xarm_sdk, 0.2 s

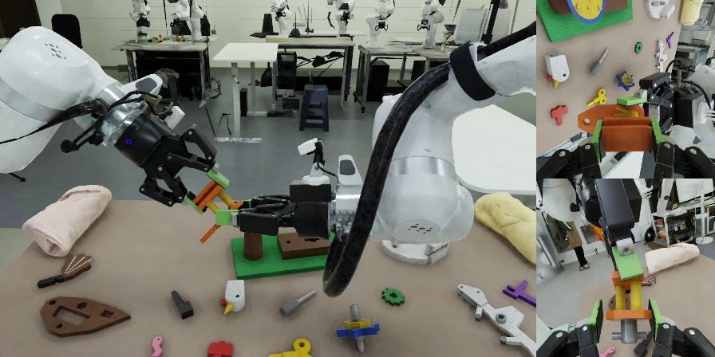R 395 86 223, 17 98 -9, 95 -19 -26, 55. L 413 114 243, -5 -75 -66, 8 -66 75, 53. Camera -112 2 541, 89 4 -45, 4 -100 0
right.set_servo_cartesian([395.0, 86.0, 222.6, -109.7, -74.1, 9.1])
right.set_gripper_position(535)
left.set_servo_cartesian([413.2, 114.4, 242.8, 131.5, 5.3, 0.6])
left.set_gripper_position(519)

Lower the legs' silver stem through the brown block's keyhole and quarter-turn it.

right.set_servo_cartesian([394.8, 86.1, 222.8, -109.3, -74.0, 8.8])
right.set_gripper_position(607)
left.set_servo_cartesian([410.4, 112.2, 243.8, 131.4, 5.1, 0.3])
left.set_gripper_position(126)
